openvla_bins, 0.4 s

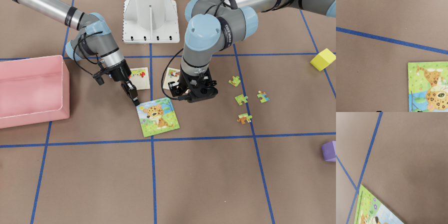R -127 -37 888, 38 82 42, -44 -24 87, 0. L 66 -58 775, -4 41 91, -96 23 -15, 51. Camera 815, 4 -41 -91

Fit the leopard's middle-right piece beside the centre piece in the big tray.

128 128 128 128 128 128 0 127 129 129 128 128 128 149
